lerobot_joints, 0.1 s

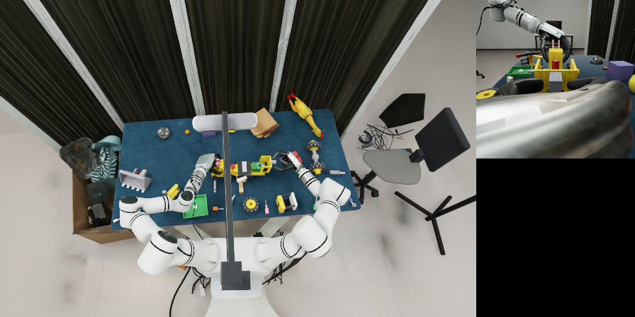R joints 43 -93 -24 -53 -67 80 82, 434 -202 132, 3 100 3, 100 -3 0, 31, tips -6 89 124, -20 116 148, -18 82 83, -33 77 73, -53 77 67. L joints -42 -98 -32 -98 25 49 47, 440 58 100, 2 -69 -72, 100 2 1, 45, tips -4 88 142, 13 128 162, 19 77 104, 39 77 99, 54 76 80. Camera -154 7 1356, 45 -3 -89, -6 -100 0
{"right_j1.pos": 43.2, "right_j2.pos": -93.4, "right_j3.pos": -23.6, "right_j4.pos": -53.4, "right_j5.pos": -67.0, "right_j6.pos": 80.1, "right_j7.pos": 82.4, "right_grip.pos": 31, "right_thumb_x.pos": -6.4, "right_thumb_y.pos": 89.2, "right_thumb_z.pos": 124.1, "right_index_x.pos": -19.7, "right_index_y.pos": 116.3, "right_index_z.pos": 148.4, "right_middle_x.pos": -18.0, "right_middle_y.pos": 82.2, "right_middle_z.pos": 82.6, "right_ring_x.pos": -32.6, "right_ring_y.pos": 77.3, "right_ring_z.pos": 73.1, "right_little_x.pos": -52.5, "right_little_y.pos": 77.2, "right_little_z.pos": 67.4, "left_j1.pos": -41.7, "left_j2.pos": -97.9, "left_j3.pos": -31.6, "left_j4.pos": -97.9, "left_j5.pos": 25.2, "left_j6.pos": 49.5, "left_j7.pos": 47.2, "left_grip.pos": 44, "left_thumb_x.pos": -3.7, "left_thumb_y.pos": 87.8, "left_thumb_z.pos": 141.7, "left_index_x.pos": 12.9, "left_index_y.pos": 128.1, "left_index_z.pos": 161.6, "left_middle_x.pos": 19.5, "left_middle_y.pos": 76.8, "left_middle_z.pos": 104.5, "left_ring_x.pos": 39.0, "left_ring_y.pos": 76.9, "left_ring_z.pos": 98.7, "left_little_x.pos": 54.2, "left_little_y.pos": 75.6, "left_little_z.pos": 80.4}

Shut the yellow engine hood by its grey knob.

{"right_j1.pos": 43.2, "right_j2.pos": -93.4, "right_j3.pos": -23.6, "right_j4.pos": -53.4, "right_j5.pos": -67.0, "right_j6.pos": 80.0, "right_j7.pos": 82.4, "right_grip.pos": 0, "right_thumb_x.pos": -4.9, "right_thumb_y.pos": 93.1, "right_thumb_z.pos": 117.1, "right_index_x.pos": -19.6, "right_index_y.pos": 108.6, "right_index_z.pos": 145.6, "right_middle_x.pos": -18.0, "right_middle_y.pos": 82.2, "right_middle_z.pos": 82.6, "right_ring_x.pos": -32.6, "right_ring_y.pos": 77.3, "right_ring_z.pos": 73.1, "right_little_x.pos": -52.5, "right_little_y.pos": 77.2, "right_little_z.pos": 67.4, "left_j1.pos": -41.7, "left_j2.pos": -97.9, "left_j3.pos": -31.6, "left_j4.pos": -97.9, "left_j5.pos": 25.2, "left_j6.pos": 49.5, "left_j7.pos": 47.2, "left_grip.pos": 0, "left_thumb_x.pos": -3.6, "left_thumb_y.pos": 87.1, "left_thumb_z.pos": 142.4, "left_index_x.pos": 13.0, "left_index_y.pos": 127.3, "left_index_z.pos": 161.5, "left_middle_x.pos": 19.5, "left_middle_y.pos": 76.8, "left_middle_z.pos": 104.5, "left_ring_x.pos": 39.0, "left_ring_y.pos": 76.9, "left_ring_z.pos": 98.6, "left_little_x.pos": 54.2, "left_little_y.pos": 75.6, "left_little_z.pos": 80.4}
